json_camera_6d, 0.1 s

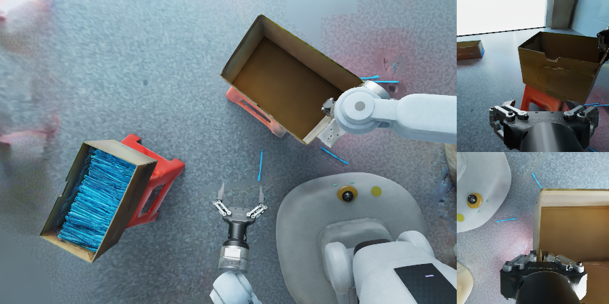R 296 -107 976, 12 -9 99, -76 -65 3, 8. L 40 89 974, 11 -87 49, 99 7 -10, 104. Camera 1515, -10 11 -99
{"right": {"position": [0.296, -0.107, 0.976], "rotation": [-0.643, 0.752, 0.146, -0.757, -0.652, 0.026], "gripper": 0.008}, "left": {"position": [0.040, 0.089, 0.974], "rotation": [-0.048, -0.494, -0.868, 0.993, 0.071, -0.096], "gripper": 0.104}}

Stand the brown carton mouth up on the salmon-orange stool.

{"right": {"position": [0.295, -0.109, 0.957], "rotation": [-0.648, 0.749, 0.141, -0.755, -0.655, 0.008], "gripper": 0.000}, "left": {"position": [0.040, 0.089, 0.974], "rotation": [-0.048, -0.494, -0.868, 0.993, 0.071, -0.096], "gripper": 0.104}}
